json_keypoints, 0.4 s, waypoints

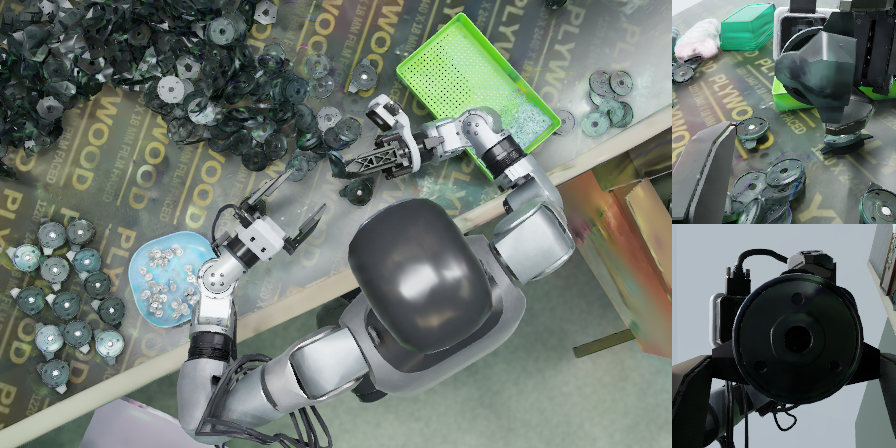R 206 -10 155, 18 95 25, 14 23 -96, 60. L 208 58 160, 24 -97 -6, -95 -23 -19, 62. Camera 83 85 1195, 6 -4 -100, -51 -86 1
{"right": {"points": [184.5, -123.7, 124.1, 200.5, -18.9, 193.2, 211.6, -0.3, 116.1]}, "left": {"points": [179.0, 173.8, 166.6, 168.8, 48.3, 151.8, 247.3, 66.9, 167.5]}}

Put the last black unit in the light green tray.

{"right": {"points": [203.2, -229.2, 164.3, 228.4, -107.0, 167.4, 242.8, -127.8, 103.4]}, "left": {"points": [180.5, 188.1, 170.2, 171.8, 62.9, 150.9, 251.1, 82.6, 166.9]}}
